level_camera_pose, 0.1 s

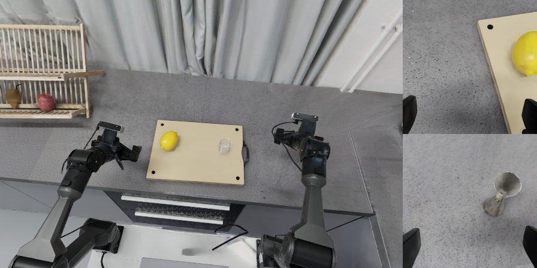R 347 717 442, 16 76 64, 97 -1 -23, 99. L -250 745 419, 20 74 64, 95 0 -30, 97. Camera 883, 2 85 53, 100 -2 0
R587679361516576564597499477099 L438686355520574564595500470097

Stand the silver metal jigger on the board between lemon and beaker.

R593680363519576562596500471100 L438687355520575563595500470100
